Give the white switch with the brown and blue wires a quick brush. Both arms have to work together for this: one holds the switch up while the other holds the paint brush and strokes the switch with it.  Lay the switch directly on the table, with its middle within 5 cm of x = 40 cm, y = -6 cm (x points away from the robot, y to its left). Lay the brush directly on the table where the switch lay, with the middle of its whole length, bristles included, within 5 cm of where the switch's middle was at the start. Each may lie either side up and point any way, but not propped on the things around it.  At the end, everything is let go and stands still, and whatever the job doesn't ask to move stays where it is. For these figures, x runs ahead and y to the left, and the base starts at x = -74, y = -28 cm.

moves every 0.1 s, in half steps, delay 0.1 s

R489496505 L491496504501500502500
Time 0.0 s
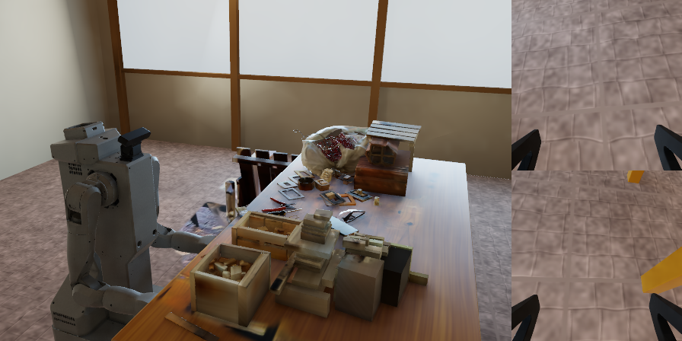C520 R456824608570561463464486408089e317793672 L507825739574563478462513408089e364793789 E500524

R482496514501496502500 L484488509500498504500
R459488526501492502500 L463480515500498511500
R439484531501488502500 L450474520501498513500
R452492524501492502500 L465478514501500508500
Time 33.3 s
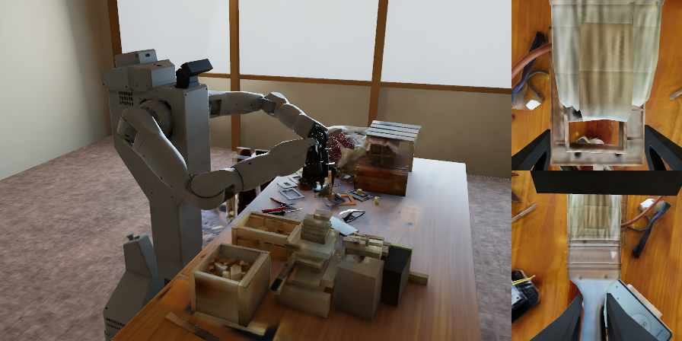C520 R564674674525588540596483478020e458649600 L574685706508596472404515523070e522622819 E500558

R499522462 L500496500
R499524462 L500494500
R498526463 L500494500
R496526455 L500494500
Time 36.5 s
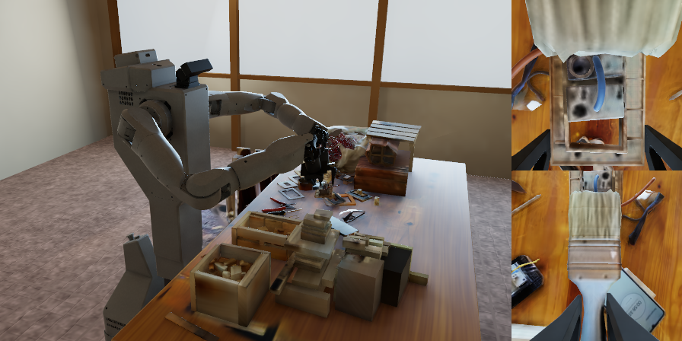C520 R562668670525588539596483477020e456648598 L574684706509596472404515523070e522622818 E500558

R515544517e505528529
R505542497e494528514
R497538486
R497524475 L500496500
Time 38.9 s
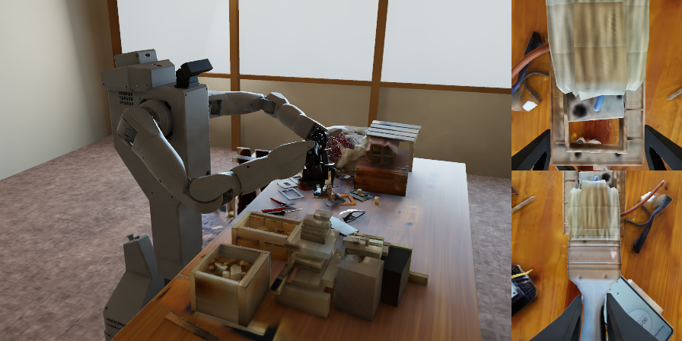C520 R564675671526588540596482477020e456653601 L574685706508596472404514523070e522622818 E500558

R496530464 L502494499
R492528457 L500494500
R490526447 L500494500
R490506447 L502494499
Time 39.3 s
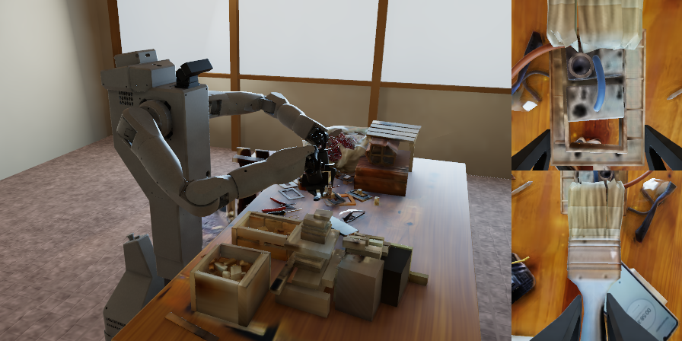C520 R563680665526588540596482478020e453655599 L574685706508596472404515523070e522622818 E500558

R488490457 L499496498
R491478469
R493474477
R496476482
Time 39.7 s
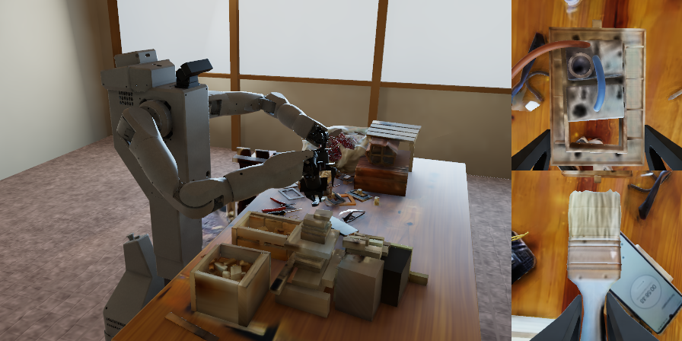C520 R561679658525589539596483476020e450654596 L574684706508596472404515523070e523622818 E500558

R495482485
R495486485
R496486482
R497482484
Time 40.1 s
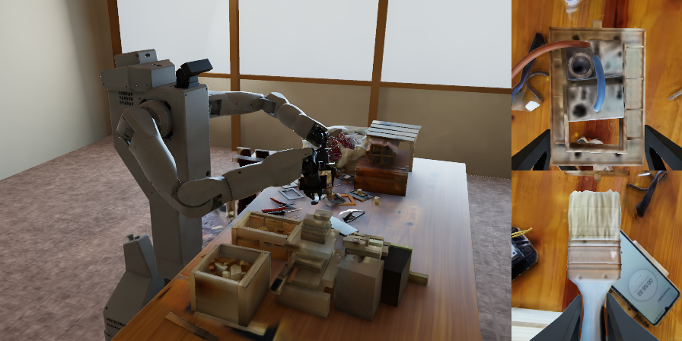C520 R560677656525589539596483476020e449653594 L574684706508596472404515523070e523622818 E500558

R497484486
R500486491
R499492494
R498494496
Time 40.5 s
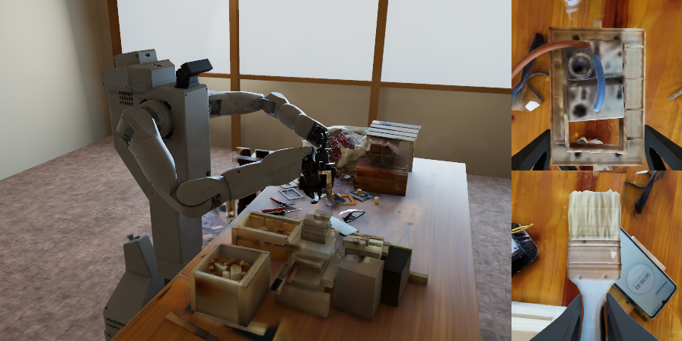C520 R560676655526589539596483476020e448652593 L574684706508596472404515523070e523622818 E500558

R498494496
R501494497
R501496497
R501494497
R501496497
R501496497
hold
hold
R500496500
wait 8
L501496502
hold
hold
hold
hold
R500496500502502499490 L510496497501496502490
R501496502503506501490 L519496493499492503490
R502498504505512502490 L539496485496482502490
R504502507509518500490 L553496476493476504490
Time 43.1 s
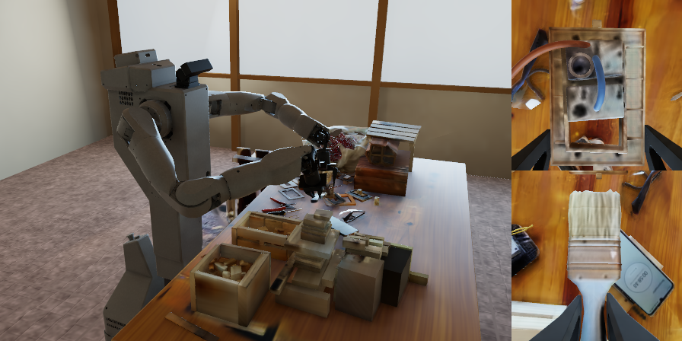C520 R560674654527588539595483472020e448653593 L578684705509596472402514517070e524623816 E500558

R503506514512522501490 L565498473493472504490
R500510518513522503490 L567504474494470505490
R499510516508516503490 L548504481495478504490
R502514528509516500490 L549506478494478505490
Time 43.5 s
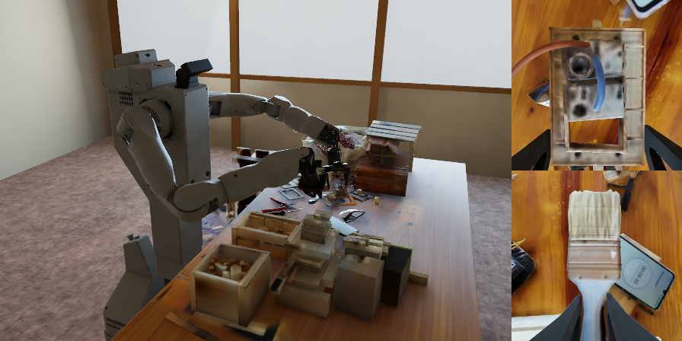C520 R561675654533586540589486457020e446658595 L591684701513594469401512497070e527626809 E500558

R509518545511518499490 L557508474492472506490
R505518547509514500490 L556508482495476503490e515502463
R504530558508512503490 L546514480495480504490e515500463
R511534568510516502490 L550512475495478504490
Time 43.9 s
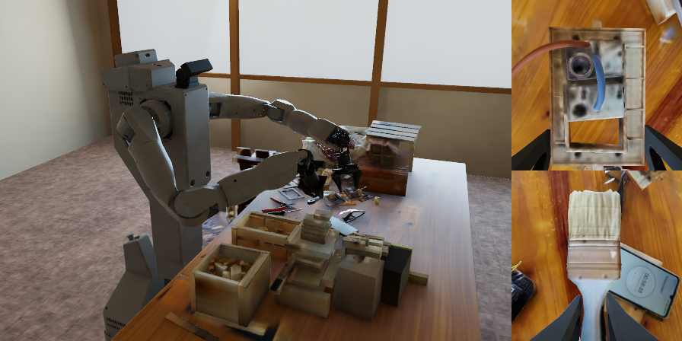C520 R563678660538583540583488446020e446664601 L599689698513594468402507480070e529629802 E500558

R513532572510516502490 L563502474494476501490
R511536577511514504490 L557500474494480501490
R509534578511516504490 L552504474493478504490
R514532578511518504490e487616742 L550514475494478505490
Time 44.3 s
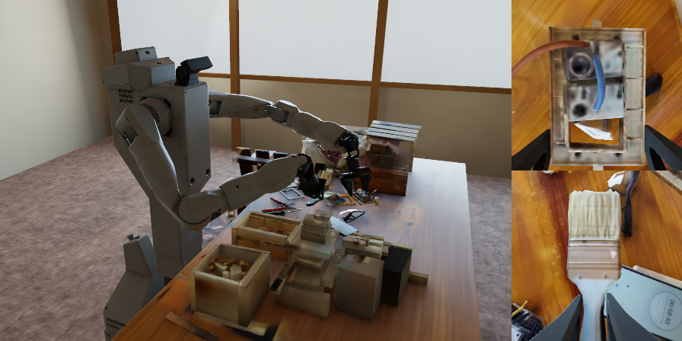C520 R567684671543581540577490437020e446673615 L613689694519592466407506464070e532628794 E500558

R504524567509514505490e491604714 L527510482497486504490
R506546584512516505490e489602724 L527516482497486504490e511496468
R506564598514520506490e481588725 L541520480495482503490e512500456
R507572601516522505490e478570714 L561518483494480501490
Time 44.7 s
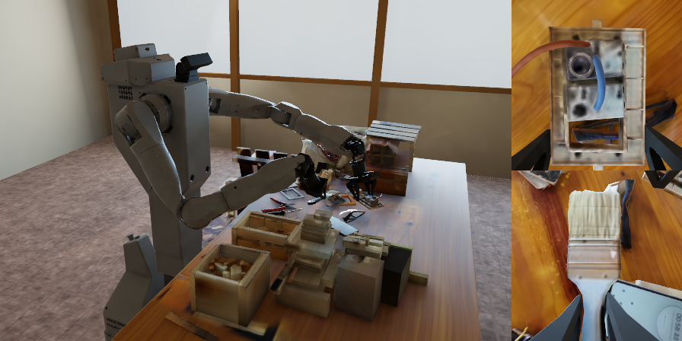C520 R569685678547579539573491432020e445683637 L619694691519592467412501452070e533629786 E500558

R506588595516522505490e472558692 L543532479494484501490
R506600589514520506490e468546667 L530552479495486503490
R504594576512516505490e469534631 L517562485497488504490
R497588557509510505490e472524587 L505566491499492503490
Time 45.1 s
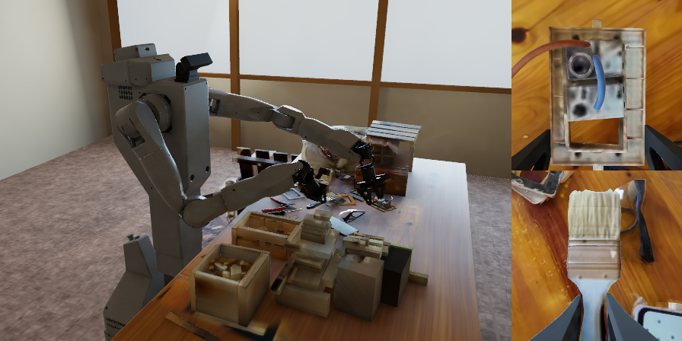C520 R571698688550578538564496423020e442690659 L627700688523591466418500443070e534632778 E500558

R495568531505504502490 L499556494e500510482
R497548513 L500546496498498501490e503502487
R502536495500504500490 L509526500
R499526503 L513506496496496497490
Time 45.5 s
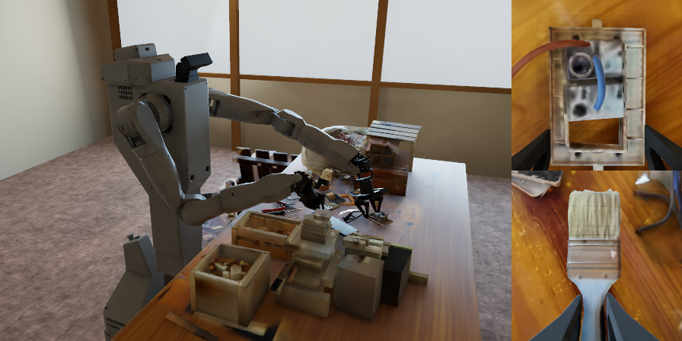C520 R571708692550577539562498422020e438692669 L626711688522592466419498441070e533635774 E500558

R499524507 L507510496
R499524507 L502516495
R498524505 L500520496e505496491
R496522506 L499522498e504494494
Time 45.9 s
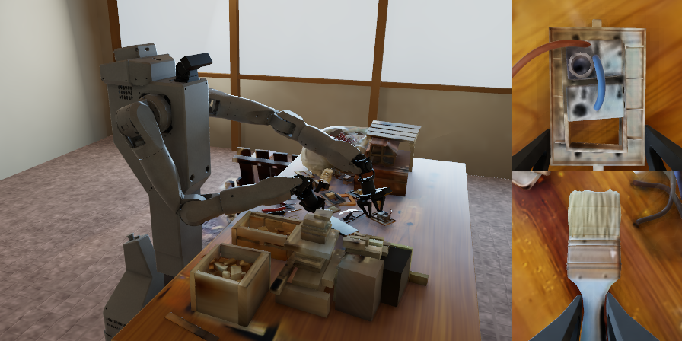C520 R571711692550577538562498422020e438693669 L627713688523591465420497440070e533635773 E500558

R499522507e494506492 L502516499
R499520507e497506488 L507504496
R498520501 L505508496
R499512498 L503508496
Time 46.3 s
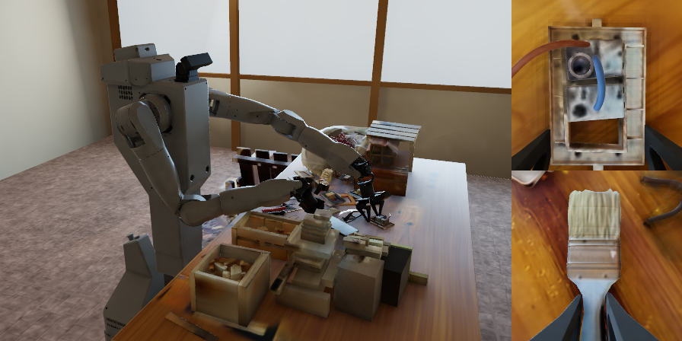C520 R570714694550577540563500422020e437693669 L627715688523591466420497440070e533635772 E500558

R501508497 L501506497
R500506500
R500506500
R500504500
R500506500
R500506500
R501504502
R499504503
R500504500
R500504500
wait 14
R500504500502500499521 L500502500500500500515
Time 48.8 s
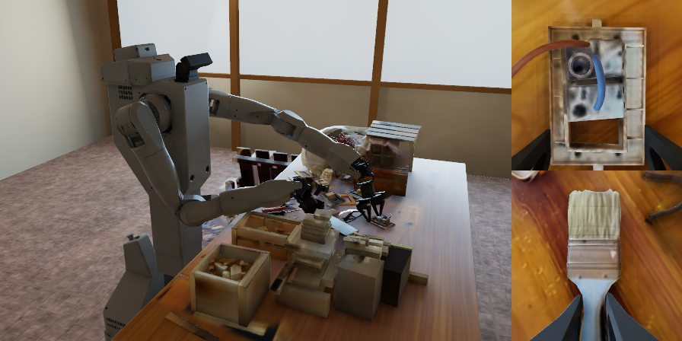C520 R570714694550577539562499422020e437693669 L627715688523591465420498440070e533635772 E500558

R500504500502500499521 L500502500500500500515
R500504500500500500518 L500504500500500500514
L501504502
L501504502
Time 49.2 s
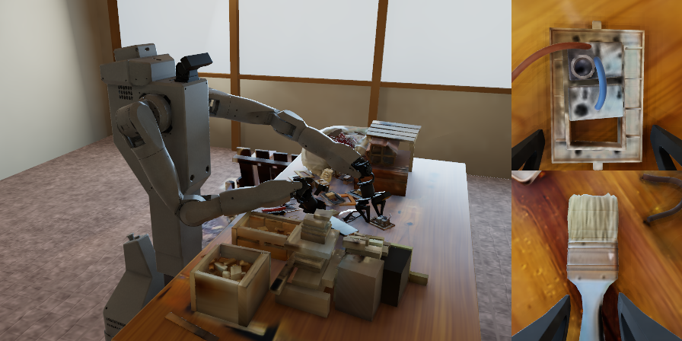C520 R571714694551576540562499422039e437693669 L627715687523591465420498440083e533635772 E500558

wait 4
R500492500 L500492500
R500480500 L500480500
R495456494501502497500 L497456504499498498500
R493432490501504493500 L499432507495498494500
R484414481502506486500 L495408518489498487500
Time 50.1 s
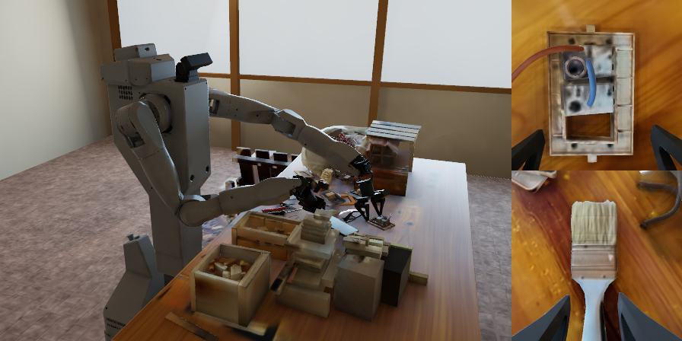C520 R570706693553575540561499421039e436693668 L626709686525590464420499441083e533633777 E500558

R473408477502508481500 L494402529488496484500
R465422475501508479500 L488416535488496484500
R464442471502510481500 L486434536487496482500e485474588
R472466476502508486500 L488456526489496487500e489476563
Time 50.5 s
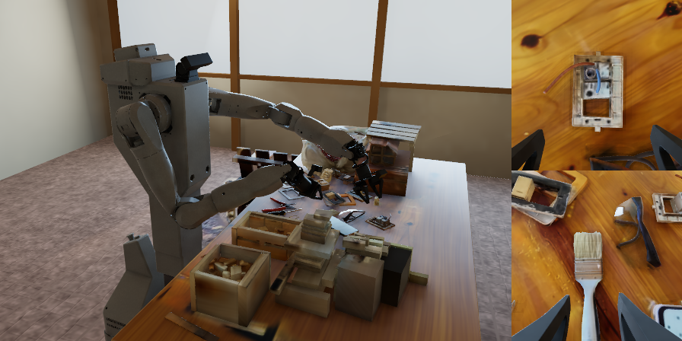C520 R565688689565566538556492418039e432696667 L625690690538582457422503438083e532628791 E500558

R480480486502506490500 L487474520495498494500
R488492495 L498482510
R495502498 L496494500
R499504498 L496500497
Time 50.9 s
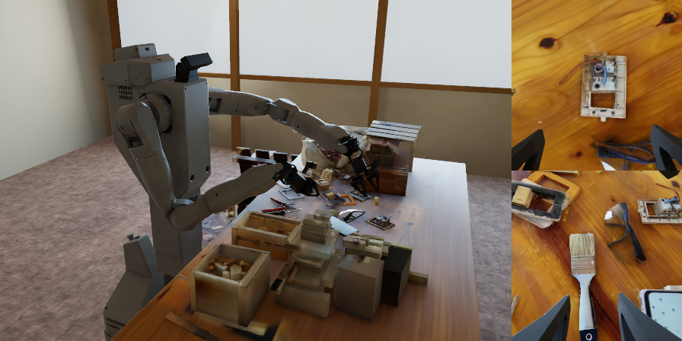C520 R562685687568564536554490416039e428697668 L624687694540580456423504437083e530626798 E500558

R499504498
R499504498
R499504498
R499504498
R499506498
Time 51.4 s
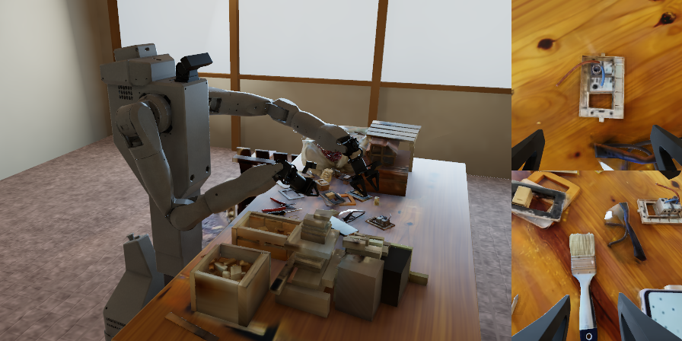C520 R562685687568563536554490416039e428697668 L623687694540580456422504437083e530626798 E500558

R500504500
R500504500
hold
hold
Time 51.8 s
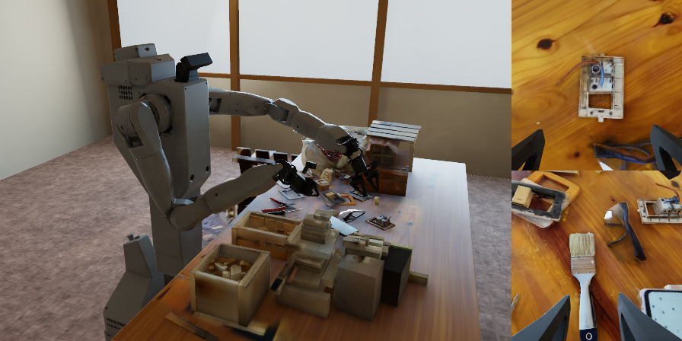C520 R562685687568563536554490416039e427697668 L623687693540580456422504437083e530626798 E500558

hold
hold
hold
R500504500
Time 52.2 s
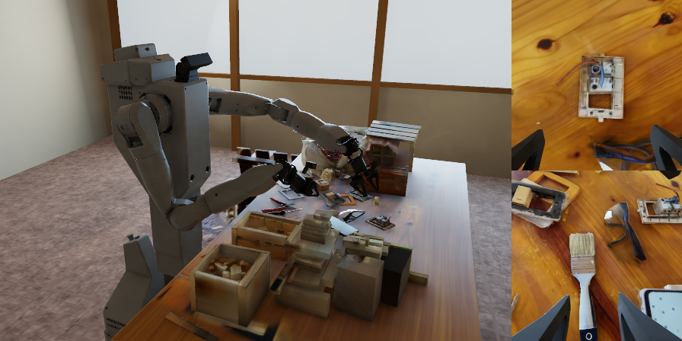C520 R562685687568563536554490416039e427697668 L623687693540580456422504437083e530626798 E500558

hold
L500504500
hold
L500504500
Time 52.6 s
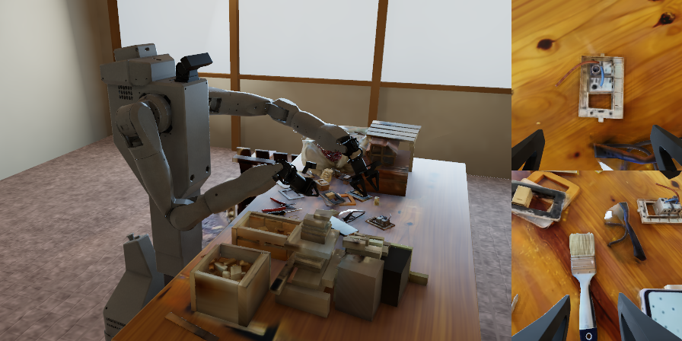C520 R562685687568563536554490416039e427697668 L623687693540580456422504437083e530626798 E500558

hold
hold
hold
hold
hold
L500504500
hold
hold
L501504502
done
